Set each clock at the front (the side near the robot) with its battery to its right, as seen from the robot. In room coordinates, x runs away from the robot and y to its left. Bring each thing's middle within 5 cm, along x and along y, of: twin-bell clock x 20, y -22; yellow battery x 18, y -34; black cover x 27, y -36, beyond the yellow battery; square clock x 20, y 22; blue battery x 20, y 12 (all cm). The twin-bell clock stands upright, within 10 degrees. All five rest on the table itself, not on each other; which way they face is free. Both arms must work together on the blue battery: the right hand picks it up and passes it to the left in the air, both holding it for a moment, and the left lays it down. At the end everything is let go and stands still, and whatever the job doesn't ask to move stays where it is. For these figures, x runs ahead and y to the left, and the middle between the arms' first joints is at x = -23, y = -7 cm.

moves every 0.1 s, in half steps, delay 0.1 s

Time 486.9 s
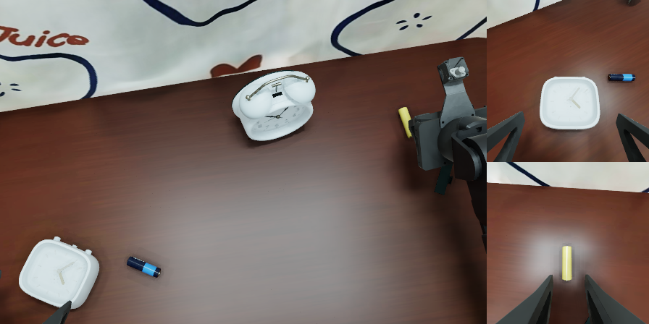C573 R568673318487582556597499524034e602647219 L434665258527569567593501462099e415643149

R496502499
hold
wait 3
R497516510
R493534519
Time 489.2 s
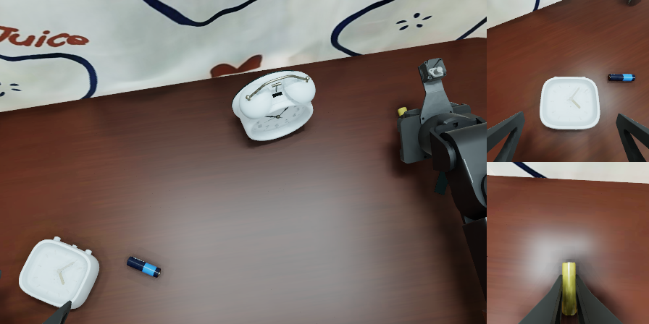C573 R566684324487582556597500523013e598646223 L434665258527569567593501462099e415643149

R502500498500500500487
R502488500
R502476498
R503448490
R506422485
R509440493506500501490
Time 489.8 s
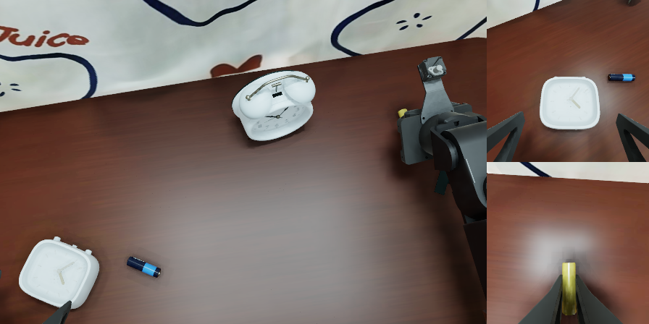C573 R565680322487584553597500524013e598646223 L434665258527569567593501462099e415643149

R512468502506502501490
R512492502
R510496501
R510496501
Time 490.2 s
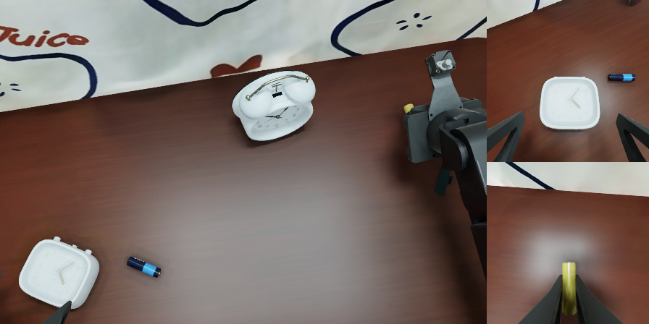C573 R565674321487583555597499524013e599646222 L434665258527569567593501462099e415643149

R510496501
R510496501
R508498501
hold
hold
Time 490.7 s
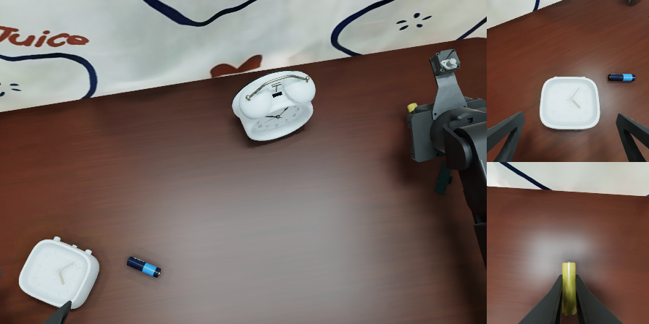C573 R567674321488582555597499523013e600646221 L434665258527569567593501462099e415643149

hold
R506500473
R511500447
R518504428
R518500428
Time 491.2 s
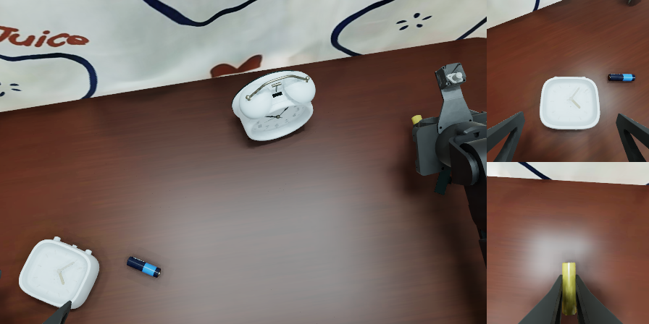C573 R568675315488583554597500523013e602649216 L434665258527569567593501462099e415643149

R515492439
R512492441
R513496435
R513502433
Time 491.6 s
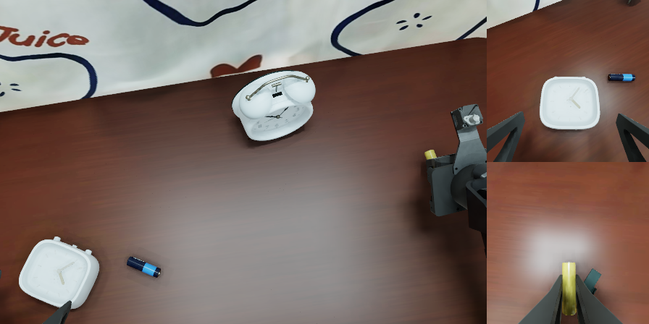C573 R572675301487583555597500523013e606653204 L434665258527569567593501462099e415643149

R515506433
R515508435
R515510439
R514520443
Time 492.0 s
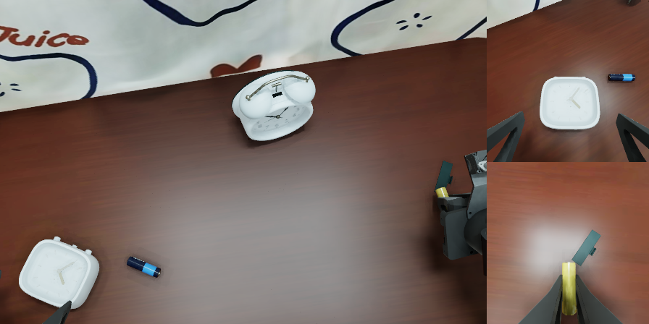C573 R575678288488583555597500523013e611656191 L434665258527569567593500462099e415643149

R511524447
R509524463
R505522477
R503512496
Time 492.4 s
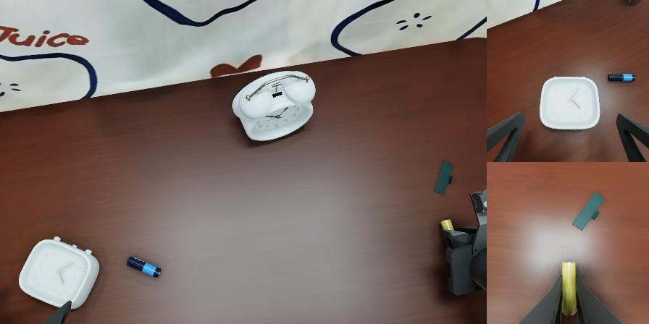C573 R577683278487583555597500523013e613657181 L434665258527569567593500462099e415643149

R502510500
R503510496
R503510496
R500508498498500500521
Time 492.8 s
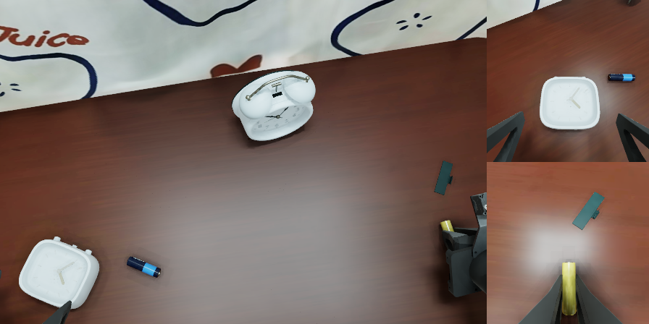C573 R577683278487582556597500523013e613657180 L434665258527569567593500462099e415643149

R500506500500500500521
R502506500500500500518
R502506498e508496503
R502506498
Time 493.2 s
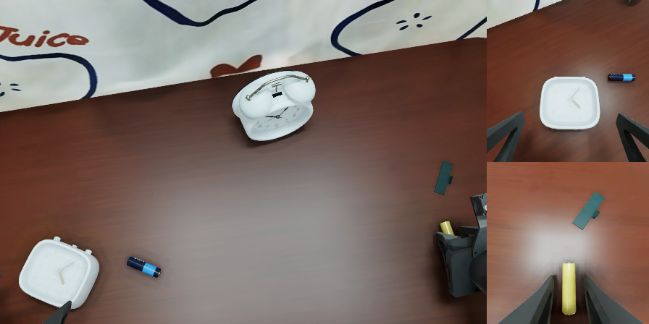C573 R577683278487582556597500523032e613657180 L434665258527569567593500462099e415643149

R502504498
R494504499
R495490495
R497476494
